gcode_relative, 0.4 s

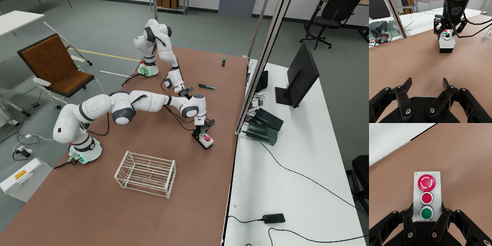R 729 -173 56, 20 -15 -97, -58 -81 1, 72. L 576 50 74, 58 -42 -70, -58 -81 0, 88. Camera 814 -944 1130, -18 61 -77, 96 30 1

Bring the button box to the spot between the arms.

T1 G91 G1 X-0.1 Y-0.1 Z-7.3 A0.0 B0.0 C0.0 S32.0
